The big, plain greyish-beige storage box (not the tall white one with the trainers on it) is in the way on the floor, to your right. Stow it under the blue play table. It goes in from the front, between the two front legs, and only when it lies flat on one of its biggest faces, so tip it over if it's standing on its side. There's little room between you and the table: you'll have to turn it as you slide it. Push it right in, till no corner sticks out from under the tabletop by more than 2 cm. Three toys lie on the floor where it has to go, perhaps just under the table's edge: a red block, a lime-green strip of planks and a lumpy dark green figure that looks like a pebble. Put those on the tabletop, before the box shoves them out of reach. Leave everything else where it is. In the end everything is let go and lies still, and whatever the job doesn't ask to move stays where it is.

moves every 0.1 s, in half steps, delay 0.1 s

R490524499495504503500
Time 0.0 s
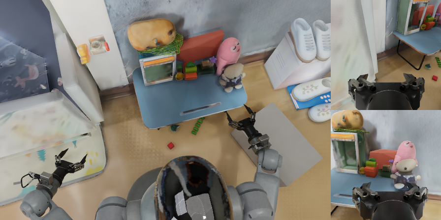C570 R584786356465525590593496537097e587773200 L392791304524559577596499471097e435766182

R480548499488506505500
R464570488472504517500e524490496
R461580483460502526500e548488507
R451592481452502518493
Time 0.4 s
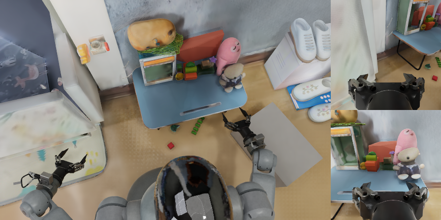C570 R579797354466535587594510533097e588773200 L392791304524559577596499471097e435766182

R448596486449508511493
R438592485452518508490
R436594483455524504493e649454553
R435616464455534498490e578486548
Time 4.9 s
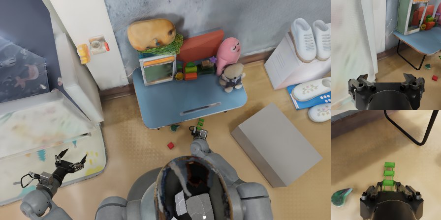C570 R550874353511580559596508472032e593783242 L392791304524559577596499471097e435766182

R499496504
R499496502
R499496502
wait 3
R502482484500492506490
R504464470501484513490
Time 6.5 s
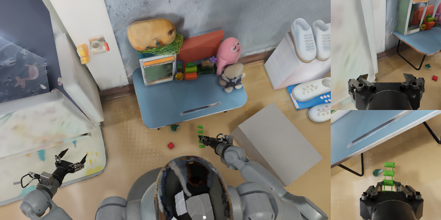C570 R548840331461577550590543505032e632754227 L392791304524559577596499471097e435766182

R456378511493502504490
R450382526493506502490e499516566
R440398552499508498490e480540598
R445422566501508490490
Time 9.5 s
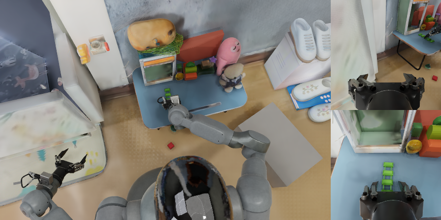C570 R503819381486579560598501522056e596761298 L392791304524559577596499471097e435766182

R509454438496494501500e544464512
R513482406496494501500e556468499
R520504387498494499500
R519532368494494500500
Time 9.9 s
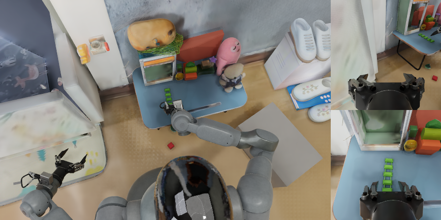C570 R505811370484580558597502524056e602757299 L392791304524559577596499471097e435766182

R518534374496494501500
R515554384488490497515
R511570391483486495515e527498476
R507590413480482497513e525492484
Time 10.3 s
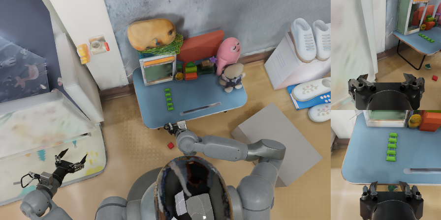C570 R508820343481583552595503530064e611760289 L392791304524559577596499471097e435766182

R506608425476480498506
R512618441478482496500
R510620449480486497500
R505626458483488495500
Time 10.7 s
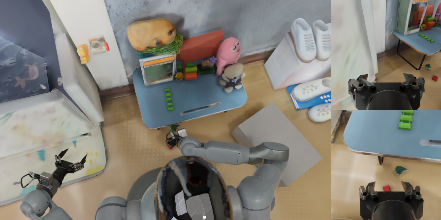C570 R508841329475590536590509542074e614759286 L392791304524559577596499471097e435766182

R498626470486490496500
R496604484490494497500
R498580493495496496500e473508515
R498540499e483500516
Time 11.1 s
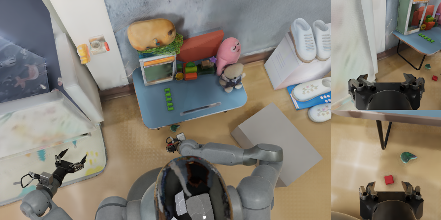C570 R507863324474593527588511546074e610763285 L392791304524559577596499471097e435766182

R501514498
hold
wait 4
R500510500503490505500
R501520502506480508500
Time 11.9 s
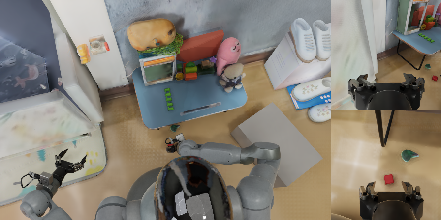C570 R506866324473593526587512549074e608762287 L392791304524559577596499471097e435766182

R512546508514468510500
R507564512519458515500
R512578509512468509500
R507580514507480504500
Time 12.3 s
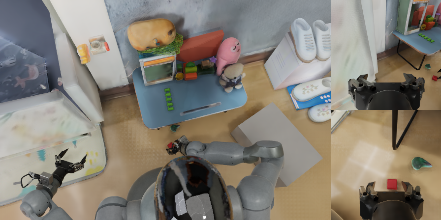C570 R504875325456586527571515569074e610760289 L392791304524559577596499471097e435766182

R493554511506490502500
R496532507
R496512501500498500460
R499506498500498500460
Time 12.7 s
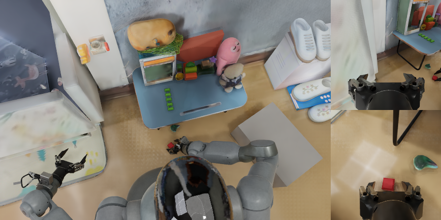C570 R504884327453584526566514574068e606762290 L392791304524559577596499471097e435766182

R501502498501500498460
R500500500501500498460
R499500498500500500466
R501500498500500500466
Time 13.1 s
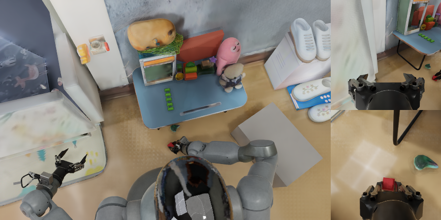C570 R504884328453584526566513574034e606762290 L392791304524559577596499471097e435766182

R501500498500500500466
R505488495
R510474494
R518454496
R523438500500504500490
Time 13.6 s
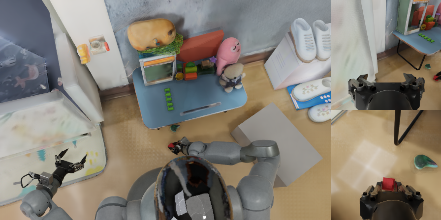C570 R505881326453585526565513575034e609761289 L392791304524559577596499471097e435766182

R520444501e542480484
R514458502e531486486
R507478504
R503492503
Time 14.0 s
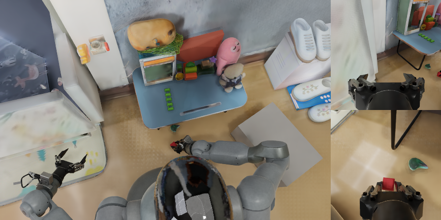C570 R508872326454585526566513574034e615757288 L392791304524559577596499471097e435766182

hold
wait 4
R507474504500502500490
R515448506
R521410516501506502490
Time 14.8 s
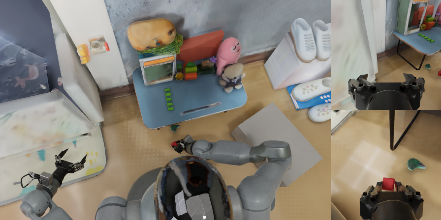C570 R509868326454585527567513573034e618755287 L392791304524559577596499471097e435766182

R527388522501510502490
R528376528501516502490
R528374533502522501490
R525374530503524503490
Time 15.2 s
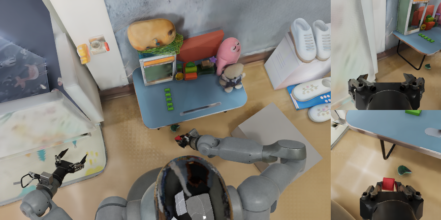C570 R516847331457585531574513566034e627746285 L392791304524559577596499471097e435766182

R523372529503524503490
R523382544503520503490
R518386565505518504490
R514414593506520502490
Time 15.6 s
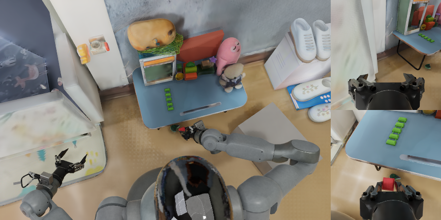C570 R521822339462584539584514552034e632739284 L392791304524559577596499471097e435766182

R505436613505522504490
R499472626505524504490
R497494632508526502490
R495528596506520502490e457514542
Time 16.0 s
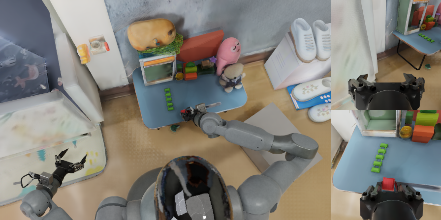C570 R522812362468582548591513539034e629738290 L392791304524559577596499471097e435766182

R493548564503512503490e467512530
R501550527
R502532509
R499516502500502500526
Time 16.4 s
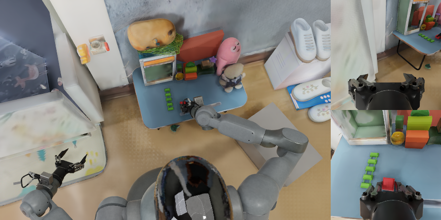C570 R522818373471580552594514532034e623741295 L392791304524559577596499471097e435766182

R498508499500502500526
R500504500501500498522
R500504500500500500506
R500504500
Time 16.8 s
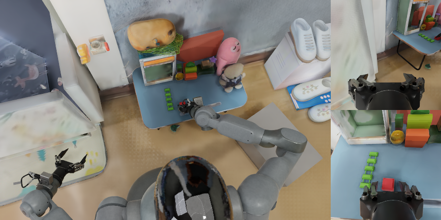C570 R522819373471580552594513531058e623741295 L392791304524559577596499471097e435766182

hold
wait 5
R503474490
R507448483
R506444464502502501500
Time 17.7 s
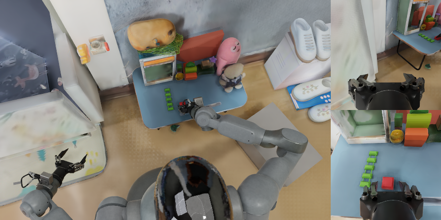C570 R522817372472581552594513531058e624741294 L392791304524559577596499471097e435766182

R505456443502506499500
R495498403500508500500
R488526383502510501500
R483562379500510500511
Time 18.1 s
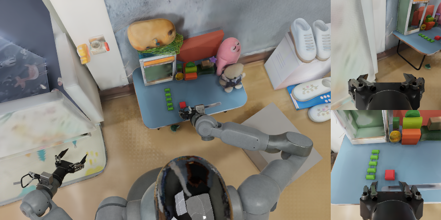C570 R524812359476579556596512524058e626741291 L392791304524559577596499471097e435766182

R474576391500508500511
R468602427502514501521
R460618456503522503516e432596467
R459626489499536502515e399612466
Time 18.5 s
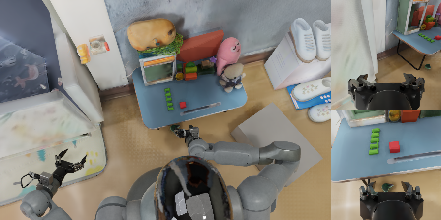C570 R519829342482577561598512514077e620754285 L392791304524559577596499471097e435766182

R454622508497550503507
R455614535496546505500
R461618537490536506500
R486594538493524502500e422542481
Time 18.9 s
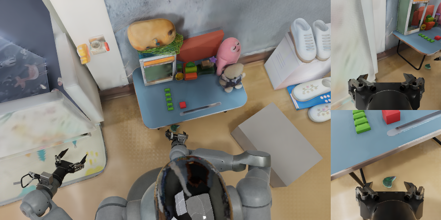C570 R512854345499579562598515484087e599772280 L392791304524559577596499471097e435766182

R494572529498514501500e448528480
R501540513498506499500
R502510507
hold
